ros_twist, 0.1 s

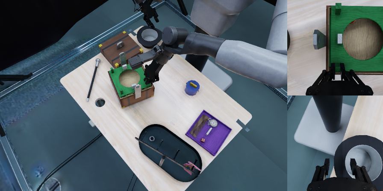R 122 -247 97, -19 54 -82, 95 33 -1, 45. L 420 10 127, 39 -12 -91, -32 -95 -1, 11. Camera 731 332 879, -30 -33 -90, -74 67 0

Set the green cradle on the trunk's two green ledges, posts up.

right_twist: {linear: {x: 0.000, y: 0.000, z: 0.000}, angular: {x: 0.00, y: 0.00, z: 0.00}}
right_gripper: {position: 0.046}
left_twist: {linear: {x: 0.000, y: 0.000, z: 0.000}, angular: {x: -0.03, y: -0.04, z: -0.01}}
left_gripper: {position: 0.025}
